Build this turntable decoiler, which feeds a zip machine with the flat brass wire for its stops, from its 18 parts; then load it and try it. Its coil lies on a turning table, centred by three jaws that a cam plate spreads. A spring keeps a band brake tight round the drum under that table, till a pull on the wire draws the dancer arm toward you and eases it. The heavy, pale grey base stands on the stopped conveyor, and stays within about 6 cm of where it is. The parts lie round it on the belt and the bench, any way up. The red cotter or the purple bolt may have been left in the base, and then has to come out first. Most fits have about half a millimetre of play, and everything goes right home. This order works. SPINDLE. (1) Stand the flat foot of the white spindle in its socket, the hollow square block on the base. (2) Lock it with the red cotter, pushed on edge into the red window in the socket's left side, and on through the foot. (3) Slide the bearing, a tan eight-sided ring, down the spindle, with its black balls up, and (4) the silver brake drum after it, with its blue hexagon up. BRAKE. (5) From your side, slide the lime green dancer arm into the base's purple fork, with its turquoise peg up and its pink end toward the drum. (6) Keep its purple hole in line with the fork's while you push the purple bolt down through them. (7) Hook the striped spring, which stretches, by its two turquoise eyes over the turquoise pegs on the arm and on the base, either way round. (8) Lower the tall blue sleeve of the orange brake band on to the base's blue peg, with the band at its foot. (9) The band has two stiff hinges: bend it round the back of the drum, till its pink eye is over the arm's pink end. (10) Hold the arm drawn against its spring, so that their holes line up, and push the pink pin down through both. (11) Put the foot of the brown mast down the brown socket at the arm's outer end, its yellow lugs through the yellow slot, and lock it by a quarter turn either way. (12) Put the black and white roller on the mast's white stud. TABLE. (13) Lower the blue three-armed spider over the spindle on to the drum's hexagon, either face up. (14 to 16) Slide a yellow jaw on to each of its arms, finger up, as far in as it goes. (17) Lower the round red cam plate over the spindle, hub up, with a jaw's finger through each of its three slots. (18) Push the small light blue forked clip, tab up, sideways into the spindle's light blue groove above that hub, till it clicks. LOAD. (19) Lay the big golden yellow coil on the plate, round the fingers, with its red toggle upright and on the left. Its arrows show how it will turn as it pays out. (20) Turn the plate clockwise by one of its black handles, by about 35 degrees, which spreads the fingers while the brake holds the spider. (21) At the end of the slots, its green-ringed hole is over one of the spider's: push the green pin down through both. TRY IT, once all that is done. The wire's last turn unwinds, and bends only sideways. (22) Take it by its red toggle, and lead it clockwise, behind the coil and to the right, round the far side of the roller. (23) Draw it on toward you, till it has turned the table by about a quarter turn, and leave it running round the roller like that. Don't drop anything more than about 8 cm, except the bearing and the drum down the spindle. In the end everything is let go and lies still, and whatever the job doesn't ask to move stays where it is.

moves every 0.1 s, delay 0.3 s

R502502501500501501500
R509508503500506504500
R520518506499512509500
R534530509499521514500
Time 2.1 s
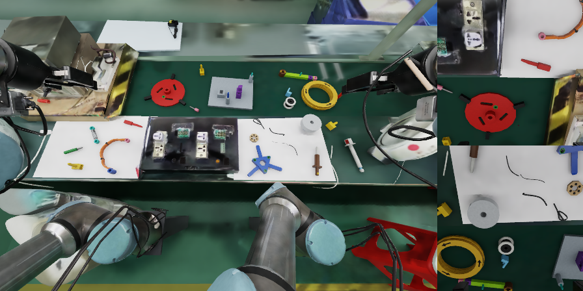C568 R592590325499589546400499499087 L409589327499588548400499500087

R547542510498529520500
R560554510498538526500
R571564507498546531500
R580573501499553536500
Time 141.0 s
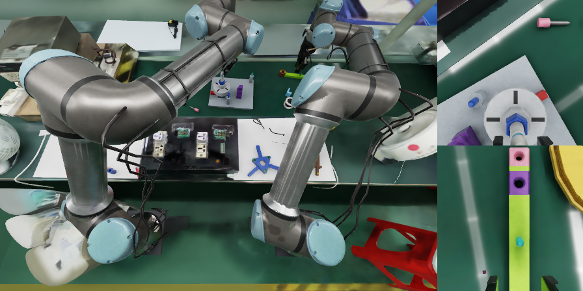C568 R610679440500600501484500401040 L505648402500600499419500558033

L500496500
L500498500
hold
hold
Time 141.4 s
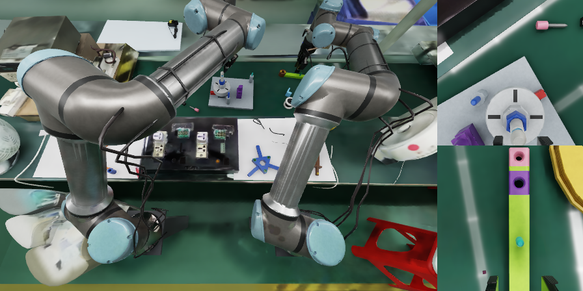C568 R610679440500600501484500401040 L505645402500600499419500558033

hold
L513497500503503497500
L537490499508510492500
L549487498511513489500
L543489497510512491500
L530493498507508493500
L517496498504505496500
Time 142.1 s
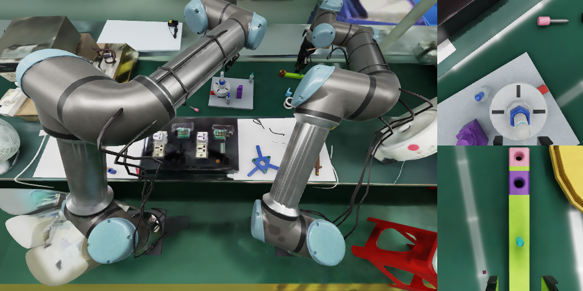C568 R610679440500600501484500401040 L508643402502600502420501561033

L508499499502503498500
L504500499
hold
hold
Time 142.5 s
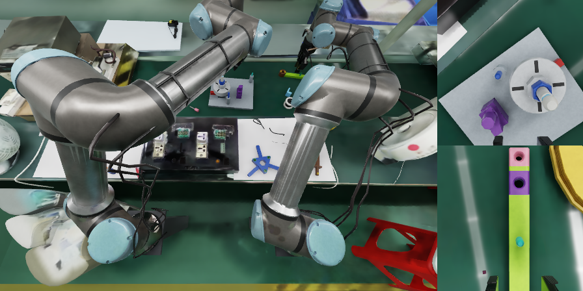C568 R610679440500600501484500401040 L516641402509599508426501567033

hold
hold
hold
hold
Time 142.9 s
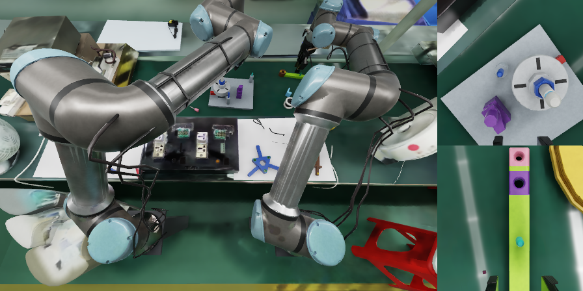C568 R610679440500600501484500401040 L517641402510599509426501568033

L503507500501500499500
L512522499503503497500
L523541497506506495500
L532556493508509493500
L534563490509511492500
L529556489508510493500
L520542491505507495500
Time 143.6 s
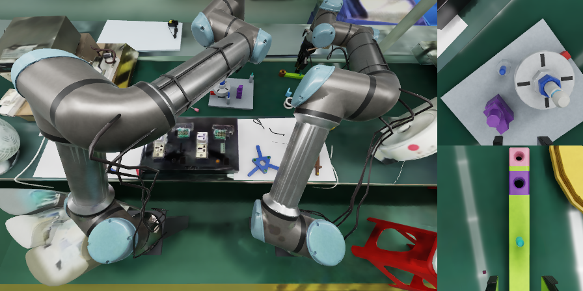C568 R610679440500600501484500401040 L520645402512599511428501569033

L512527493503504497500
L506516496
L503509498
L501506499
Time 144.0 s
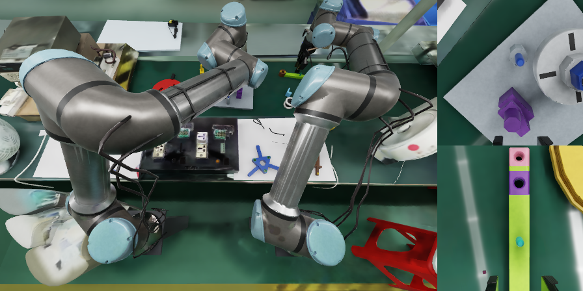C568 R610679440500600501484500401040 L527658399519597516434500575033

L500504500
L500503500
hold
hold
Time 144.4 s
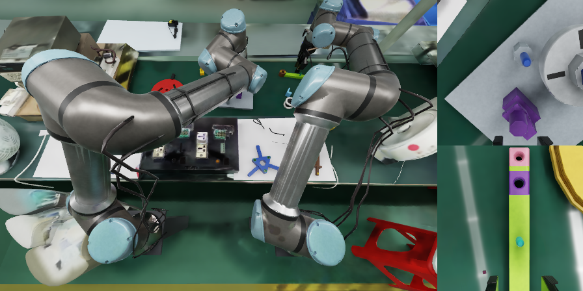C568 R610679440500600501484500401040 L528660399520596517435500576033

hold
hold
hold
hold
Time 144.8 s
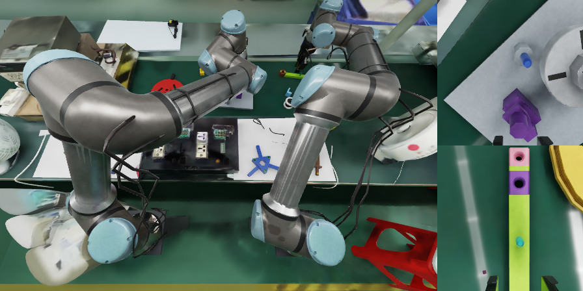C568 R610679440500600501484500401040 L528661399520597517435500576033

L500504500
L500509500500501500500
L501513501
L501516501
L500516500500502500500
L500515500
L500514500
L500513500
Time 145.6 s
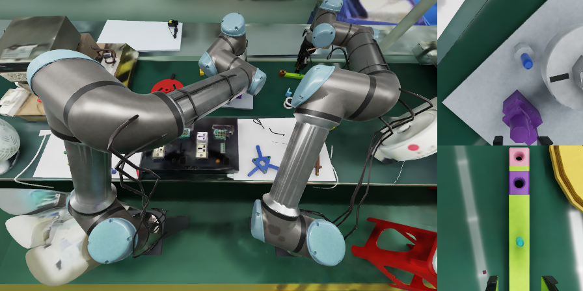C568 R610679440500600501484500401040 L528664399520597517435500576033

L500512501
L500511501
L500510501
L500509501
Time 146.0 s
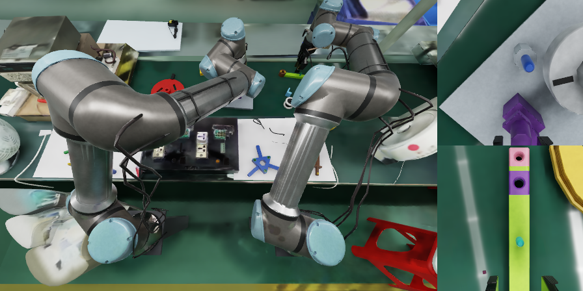C568 R610679440500600501484500401040 L528667399520597516436500577033

L501508501
L501507501
L501507501
L501506501
